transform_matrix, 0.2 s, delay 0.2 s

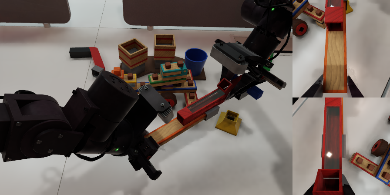R 308 -146 140, -31 44 -84, 83 55 -1, 24. L 193 24 113, 39 -57 -73, -83 -56 -1, 31. Camera -74 40 533, 68 -2 -74, 0 -100 2
right matrix: -0.461 0.833 -0.305 0.308 0.707 0.553 0.441 -0.146 0.536 -0.012 -0.844 0.140; gripper: 0.024
left matrix: 0.400 -0.829 0.392 0.193 -0.606 -0.560 -0.565 0.024 0.688 -0.011 -0.726 0.113; gripper: 0.031

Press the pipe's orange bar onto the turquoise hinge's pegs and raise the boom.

right matrix: -0.462 0.831 -0.309 0.307 0.704 0.556 0.441 -0.146 0.539 -0.014 -0.842 0.140; gripper: 0.000
left matrix: 0.392 -0.828 0.401 0.201 -0.595 -0.560 -0.576 0.013 0.702 -0.013 -0.712 0.117; gripper: 0.000
